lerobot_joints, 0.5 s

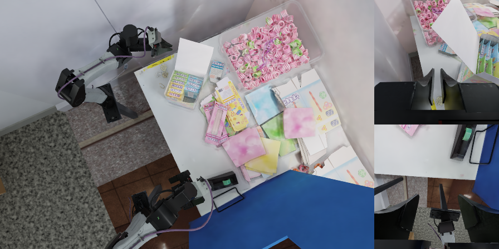R joints 23 81 94 -74 7 11, 272 -208 272, 49 9 -87, 18 -98 0, 86. L joints 28 78 49 15 40 9, 405 408 231, 96 -22 -19, -22 -98 1, 13. Camera 339 -25 1284, 2 6 -100, 94 -33 0
{"right_j1.pos": 22.9, "right_j2.pos": 80.5, "right_j3.pos": 93.7, "right_j4.pos": -73.9, "right_j5.pos": 6.6, "right_j6.pos": 11.1, "right_grip.pos": 99, "left_j1.pos": 27.8, "left_j2.pos": 78.4, "left_j3.pos": 49.2, "left_j4.pos": 15.0, "left_j5.pos": 40.0, "left_j6.pos": 9.0, "left_grip.pos": 15}

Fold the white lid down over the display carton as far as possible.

{"right_j1.pos": 22.9, "right_j2.pos": 80.5, "right_j3.pos": 93.7, "right_j4.pos": -73.9, "right_j5.pos": 6.6, "right_j6.pos": 11.1, "right_grip.pos": 100, "left_j1.pos": 18.1, "left_j2.pos": 82.7, "left_j3.pos": 56.7, "left_j4.pos": 11.7, "left_j5.pos": 29.1, "left_j6.pos": 6.3, "left_grip.pos": 0}
